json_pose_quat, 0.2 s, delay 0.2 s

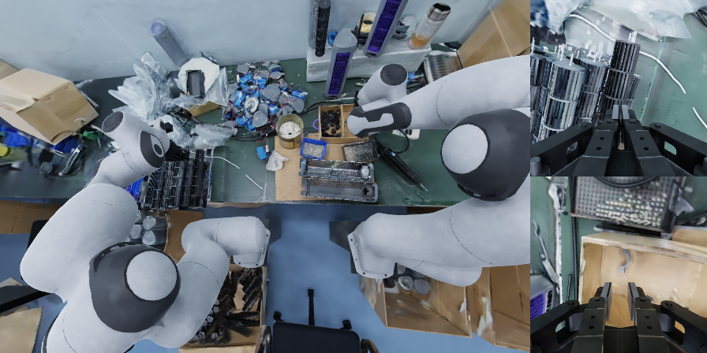R 540 -209 94, 23 5 -97, -96 -12 -24, 18. L 292 507 216, 1 -3 -100, 27 -96 3, 1. Camera 47 31 939, 22 18 -96, 4 -98 -17
{"right": {"position": [0.540, -0.209, 0.094], "rotation": [0.095, -0.746, 0.655, -0.073], "gripper": 0.018}, "left": {"position": [0.292, 0.507, 0.216], "rotation": [0.015, 0.990, 0.137, 0.005], "gripper": 0.001}}

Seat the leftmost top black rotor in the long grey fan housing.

{"right": {"position": [0.537, -0.211, 0.074], "rotation": [0.103, -0.756, 0.641, -0.091]}, "left": {"position": [0.292, 0.492, 0.193], "rotation": [-0.108, 0.991, 0.083, -0.010], "gripper": 0.050}}
